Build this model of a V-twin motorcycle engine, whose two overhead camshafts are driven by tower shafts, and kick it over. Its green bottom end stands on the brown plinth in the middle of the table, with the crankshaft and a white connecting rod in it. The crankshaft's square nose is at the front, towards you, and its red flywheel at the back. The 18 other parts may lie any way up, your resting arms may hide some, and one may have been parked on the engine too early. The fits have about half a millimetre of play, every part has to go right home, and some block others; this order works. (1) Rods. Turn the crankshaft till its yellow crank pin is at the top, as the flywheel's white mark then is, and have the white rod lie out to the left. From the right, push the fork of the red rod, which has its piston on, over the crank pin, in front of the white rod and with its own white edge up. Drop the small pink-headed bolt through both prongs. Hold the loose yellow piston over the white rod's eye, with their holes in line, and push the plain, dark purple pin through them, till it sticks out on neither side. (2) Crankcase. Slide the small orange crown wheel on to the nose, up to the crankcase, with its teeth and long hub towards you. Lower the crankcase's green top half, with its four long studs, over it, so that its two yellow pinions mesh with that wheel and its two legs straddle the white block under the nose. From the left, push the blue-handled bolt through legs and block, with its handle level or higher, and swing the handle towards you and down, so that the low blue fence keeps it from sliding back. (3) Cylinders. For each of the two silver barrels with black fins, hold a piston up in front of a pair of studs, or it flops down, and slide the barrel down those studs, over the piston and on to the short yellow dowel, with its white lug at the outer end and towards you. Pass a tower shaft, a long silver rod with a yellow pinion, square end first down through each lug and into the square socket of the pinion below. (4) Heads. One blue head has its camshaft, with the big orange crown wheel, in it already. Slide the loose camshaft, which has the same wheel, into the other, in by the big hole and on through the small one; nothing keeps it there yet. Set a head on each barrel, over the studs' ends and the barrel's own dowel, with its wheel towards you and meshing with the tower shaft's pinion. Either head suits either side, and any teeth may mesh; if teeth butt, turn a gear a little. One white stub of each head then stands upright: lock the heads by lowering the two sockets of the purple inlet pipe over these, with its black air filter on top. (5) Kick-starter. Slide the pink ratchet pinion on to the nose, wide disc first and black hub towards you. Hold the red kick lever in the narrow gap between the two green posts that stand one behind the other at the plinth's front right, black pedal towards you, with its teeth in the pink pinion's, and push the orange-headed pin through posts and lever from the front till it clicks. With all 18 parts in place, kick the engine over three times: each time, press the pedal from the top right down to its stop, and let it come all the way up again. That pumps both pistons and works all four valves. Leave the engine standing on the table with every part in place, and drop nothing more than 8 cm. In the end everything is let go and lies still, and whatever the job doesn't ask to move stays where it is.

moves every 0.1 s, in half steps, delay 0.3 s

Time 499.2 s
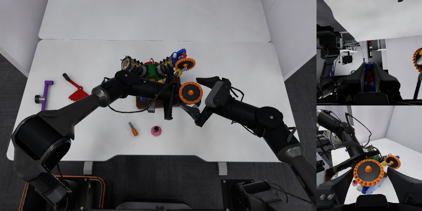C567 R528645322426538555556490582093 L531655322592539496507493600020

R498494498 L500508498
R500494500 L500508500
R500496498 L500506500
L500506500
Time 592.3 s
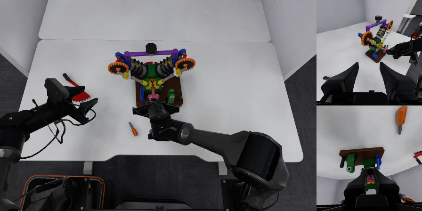C567 R500685330490577563401494492017 L449653325559548565574500433057

R500500504500500504490
R498500504500500510490
R498500504501498514490
R498500504499498516490
R498500504499500516490
R498500504499500516490
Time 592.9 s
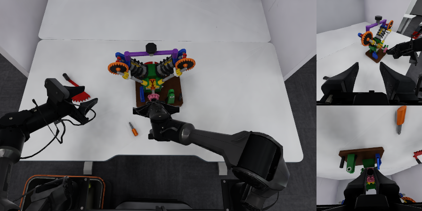C567 R500685330487576564401490492017 L449653325559548565574500433057

R498500504499500516490
R498500504499500518490
R496500504499500518490
R496500504499500518490
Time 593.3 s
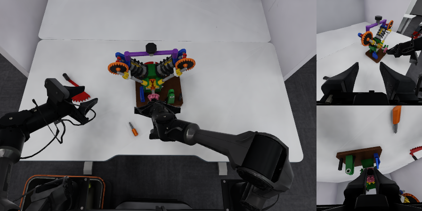C567 R500685330481575563402482492017 L449653325559548565574500433057

R496498504499500516490
R496498504499500516490
R496498506499500516490
R496498506499500518490
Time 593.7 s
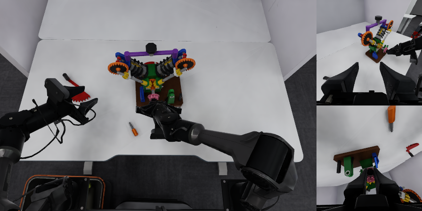C567 R500685330475573563404474492017 L449653325559548565574500433057

R496498506499500518490
R496498506501500518490
R496498506501500518490
R496498506499500516490
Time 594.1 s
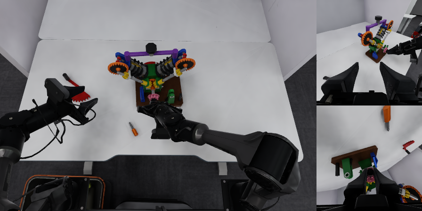C567 R500685330468571563407465492017 L449653325559548565574500433057

R496498506499500516490
R496498506499500516490
R494496506498502510490
R496496506
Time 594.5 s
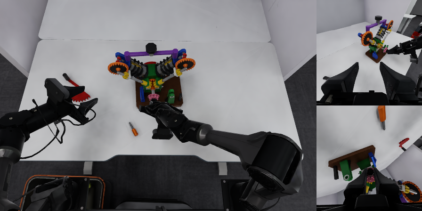C567 R500685330462568562410457492017 L449653325559548565574500433057

R496498506
R496498506
R496498506
R496498506
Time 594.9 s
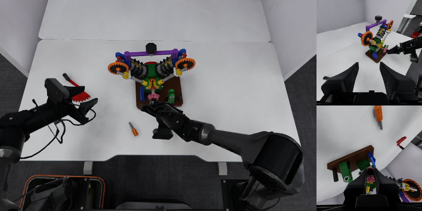C567 R500685330460568562412454493017 L449653325559548565574500433057

R496498506
R496498506
R496498506
R496498502
R496498498
R496498496
R496498492
R498498490
R497498486
R499498482502498490490
R499498482505496480490
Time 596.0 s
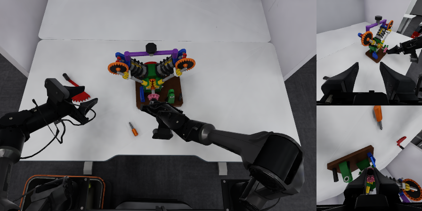C567 R500685330460567562412453494017 L449653325559548565574500433057

R504496490507500472490
R506490500507504470490
R506494502505506470490
R508500500502506468490
